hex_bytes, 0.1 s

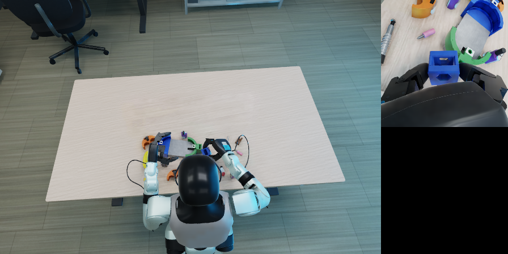R 59 1012 405, -67 74 0, -37 -33 87, 38, tips -12 58 127, -12 105 125, -47 42 56. L -95 881 384, 94 5 34, -29 -40 87, 94, tips 19 25 124, 20 135 130, 46 40 54. Camera 1105, -2 88 47, 100 2 0

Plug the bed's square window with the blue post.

7E882680E7C58548BCFFF800800800800800800800800800800800800800800800000800800800800800800800800800
